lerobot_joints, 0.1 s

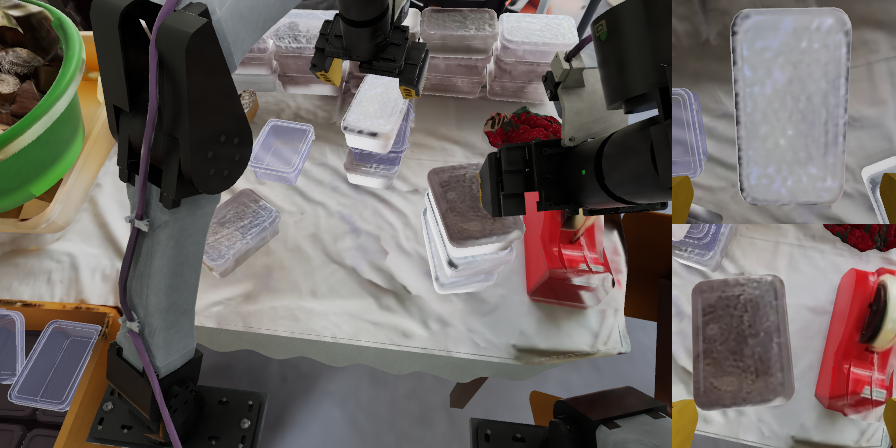R joints 18 53 58 -61 4 6, 228 -170 219, 56 10 -82, 17 -98 -1, 93. L joints -27 124 128 -78 -4 -14, 425 25 191, 28 -6 -96, -22 -98 0, 92. Camera -85 -8 566, 57 12 -81, 12 -99 -5
{"right_j1.pos": 17.7, "right_j2.pos": 52.9, "right_j3.pos": 58.4, "right_j4.pos": -60.6, "right_j5.pos": 4.2, "right_j6.pos": 6.5, "right_grip.pos": 100, "left_j1.pos": -27.3, "left_j2.pos": 123.6, "left_j3.pos": 127.8, "left_j4.pos": -78.1, "left_j5.pos": -4.4, "left_j6.pos": -13.9, "left_grip.pos": 99}

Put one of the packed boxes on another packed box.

{"right_j1.pos": 17.7, "right_j2.pos": 52.9, "right_j3.pos": 58.4, "right_j4.pos": -60.6, "right_j5.pos": 4.2, "right_j6.pos": 6.5, "right_grip.pos": 100, "left_j1.pos": -27.3, "left_j2.pos": 123.4, "left_j3.pos": 124.3, "left_j4.pos": -74.5, "left_j5.pos": -4.2, "left_j6.pos": -13.9, "left_grip.pos": 100}
